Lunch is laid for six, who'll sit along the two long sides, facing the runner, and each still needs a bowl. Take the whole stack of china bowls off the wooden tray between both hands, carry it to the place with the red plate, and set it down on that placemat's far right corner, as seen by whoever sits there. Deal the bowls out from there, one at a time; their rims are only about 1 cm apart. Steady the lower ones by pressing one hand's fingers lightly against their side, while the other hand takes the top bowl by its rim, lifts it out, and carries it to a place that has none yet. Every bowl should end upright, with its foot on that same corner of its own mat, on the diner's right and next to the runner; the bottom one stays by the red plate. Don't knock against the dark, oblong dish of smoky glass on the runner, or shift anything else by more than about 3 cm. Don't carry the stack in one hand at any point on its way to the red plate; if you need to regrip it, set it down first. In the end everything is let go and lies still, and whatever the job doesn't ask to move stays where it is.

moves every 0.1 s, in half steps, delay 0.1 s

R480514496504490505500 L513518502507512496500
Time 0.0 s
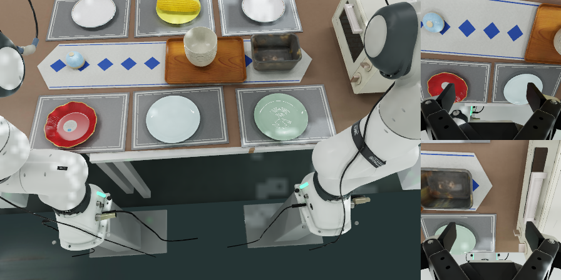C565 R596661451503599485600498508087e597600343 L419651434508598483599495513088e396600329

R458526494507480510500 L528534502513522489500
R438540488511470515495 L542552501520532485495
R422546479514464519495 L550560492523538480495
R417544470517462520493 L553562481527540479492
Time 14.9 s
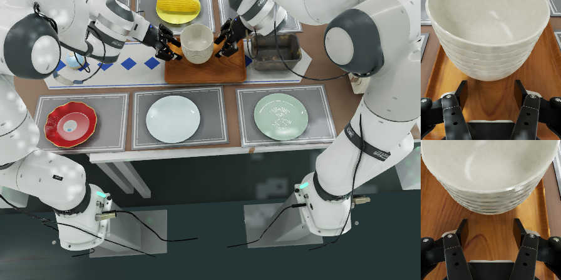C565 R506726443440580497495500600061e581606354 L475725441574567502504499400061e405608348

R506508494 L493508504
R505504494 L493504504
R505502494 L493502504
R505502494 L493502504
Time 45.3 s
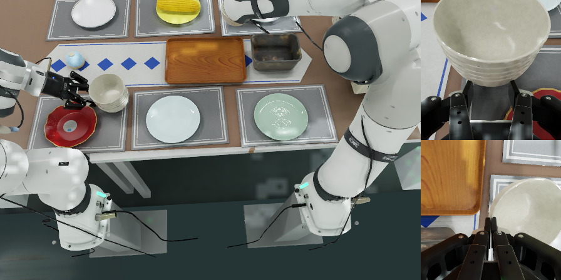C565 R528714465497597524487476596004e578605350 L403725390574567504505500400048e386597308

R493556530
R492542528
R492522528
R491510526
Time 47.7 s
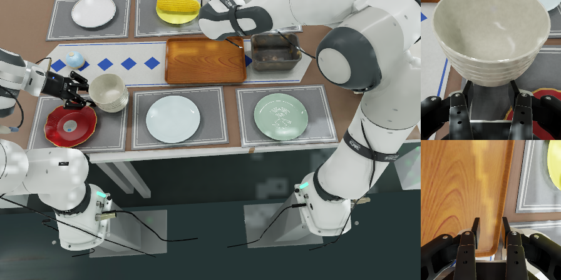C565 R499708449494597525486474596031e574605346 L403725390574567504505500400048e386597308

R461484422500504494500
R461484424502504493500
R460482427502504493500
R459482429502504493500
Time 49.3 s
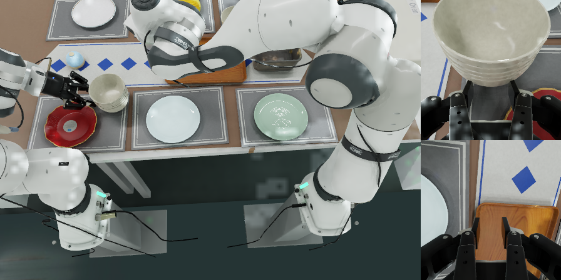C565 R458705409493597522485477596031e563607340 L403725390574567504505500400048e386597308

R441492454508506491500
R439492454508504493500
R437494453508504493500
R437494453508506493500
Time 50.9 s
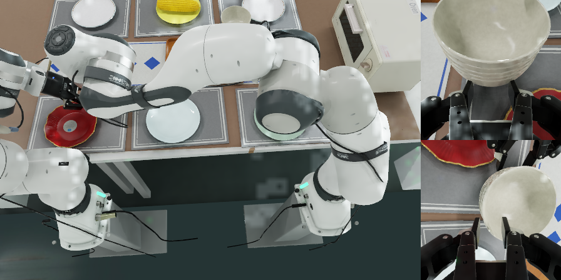C565 R420706378494598521485479596031e540624337 L403725390574567504505500400048e386597308

R488506495511506496500
R498508501511506494500
R504508505511506494500
R506508506511506494500
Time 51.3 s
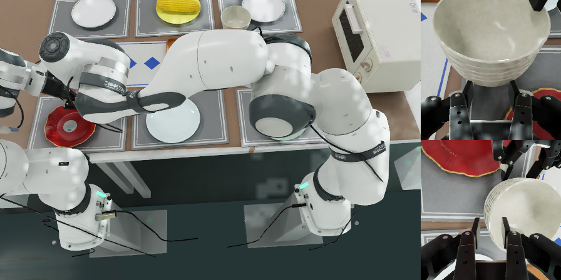C565 R417708376495598521485479597031e537627336 L403725390574567504505500400048e386597308

R506508506511506496500
R506508506511504496500
R506506506511504496500
R504502505512504498500
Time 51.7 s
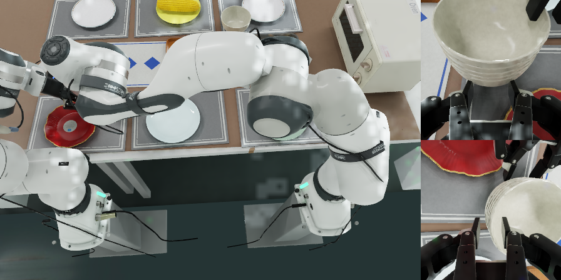C565 R418711376496598521485479597031e536628337 L403725390574567504505500400048e386597308

R504498505512504498500
R504494505512504498500
R504492505512504498500
R504492505512504498500
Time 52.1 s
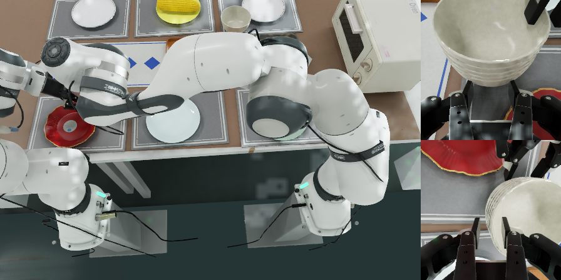C565 R418712376496598521485479597031e536628337 L403725390574567504505500400048e386597308

R504492505510504499500
R503494501508504499500
R504494501506502500500
R505496503
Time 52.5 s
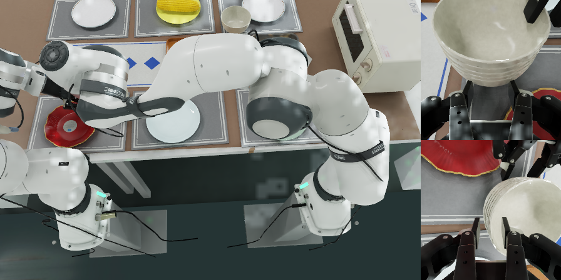C565 R417711376496597525487475596031e536628336 L403725390574567504505500400048e386597308

R507498502
R508498504
R508498504
R507498502
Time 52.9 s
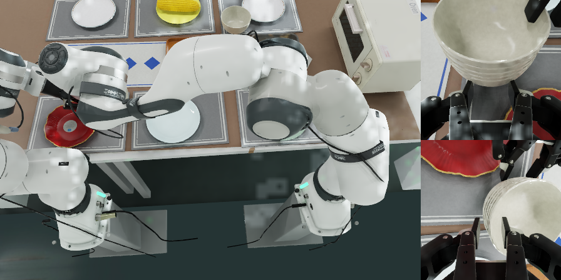C565 R417711377496597526487474596031e536628336 L403725390574567504505500400048e386597308

R506498500
R506498498
R505496496
R503496497
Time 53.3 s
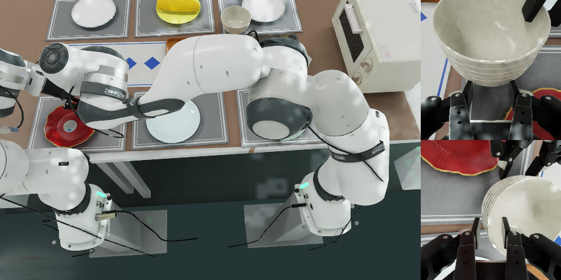C565 R418711377497597526487474596031e536628336 L403726390574567504505500400048e386597308

R501496497
hold
hold
hold
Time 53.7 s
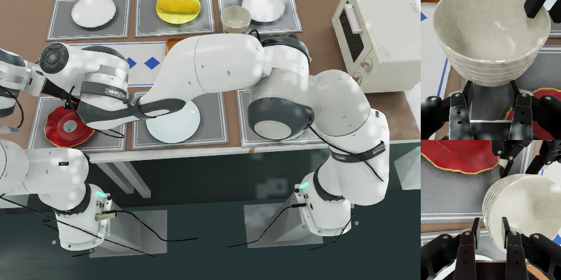C565 R418710377497597526487474596031e536627335 L403726390574567504505500400048e386597308

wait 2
R499500503
R499500503
R499500503500500500469 L502500499
R499500503500500500469
R498500501500500500470 L503500501
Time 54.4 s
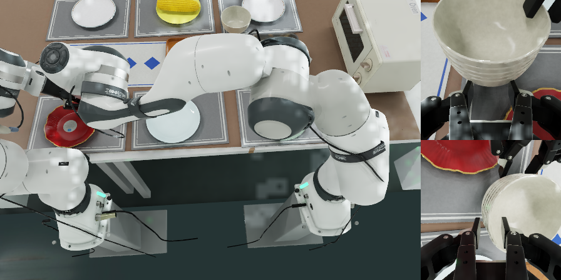C565 R418710377496596526487474596008e537627335 L403725390574567504505500400048e386597308

R498500501500500500486
L504500499
R501500504
hold
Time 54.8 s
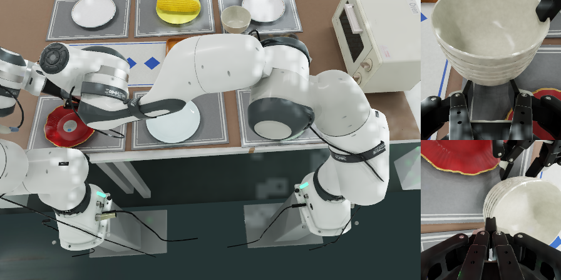C565 R418710377496596526487473595003e537627335 L404725390574567503504500400048e386597308

L504500499
R501492502
R501484502
R501462502 L504500499
R501442502 L504500499
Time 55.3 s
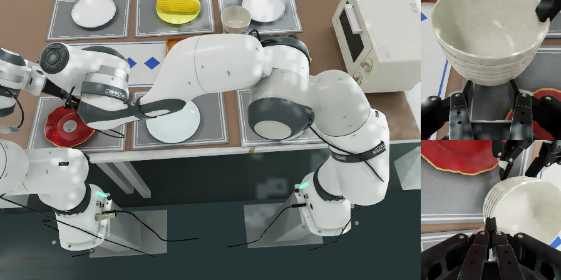C565 R418710377496596526487473595003e537627335 L404725390574567503505500400048e386597308

R501444502 L504500499
R500440500 L504500499
R499446496 L506500498
R496450495 L506500498
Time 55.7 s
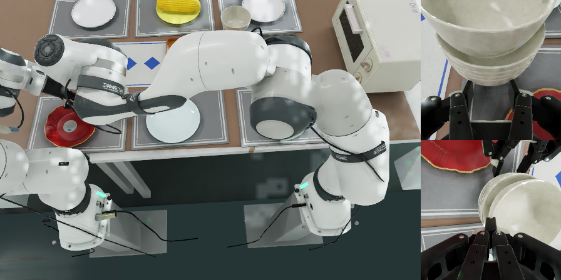C565 R419703378497596527489473596003e537626335 L404725390574567503505500400048e386597308

R496456493 L506500498
R493464492 L506500498
R493468490496496499497 L506500498
R493470490496496499497 L506500498
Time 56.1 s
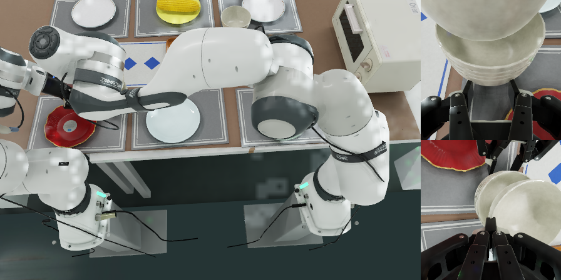C565 R419698379497596528489472595003e538625335 L404725390574567503505500400048e386597308

R492468488496496499497 L506500498
R491470486496494499497 L506500498
R491474486496494499497
R491478484496494499497
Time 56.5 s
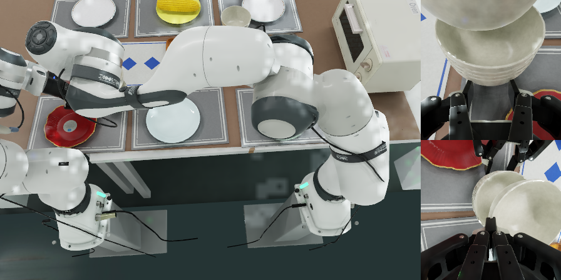C565 R419696379497596528489472595003e538625335 L404726390574567503505499400048e386597308

R493482483496496499497
R493486483496496499497
R491488486494496500497
R491488486494496502497
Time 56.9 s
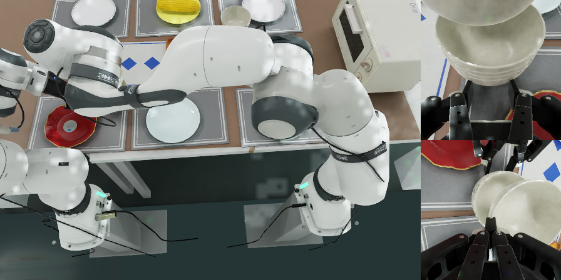C565 R419695379498596528488472595003e538625335 L404726390574567503505499400048e386597308

R491488486494496502497
R491492486494496502497
R495494491
R497498497
